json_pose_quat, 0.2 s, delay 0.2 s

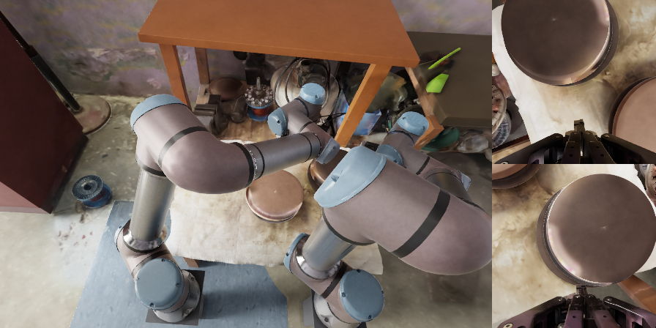R 418 -407 113, 1 1 -100, 93 -37 0, 0. L 518 -147 115, 0 -2 -100, -93 37 0, 0. Camera -119 42 951, 57 1 -82, 5 -100 2
{"right": {"position": [0.418, -0.407, 0.113], "rotation": [0.004, -0.826, -0.563, -0.007], "gripper": 0.000}, "left": {"position": [0.518, -0.147, 0.115], "rotation": [0.008, 0.563, -0.827, 0.007], "gripper": 0.000}}

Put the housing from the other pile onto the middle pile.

{"right": {"position": [0.431, -0.432, 0.112], "rotation": [0.005, -0.824, -0.567, -0.006]}, "left": {"position": [0.528, -0.170, 0.114], "rotation": [0.004, 0.566, -0.824, 0.004]}}
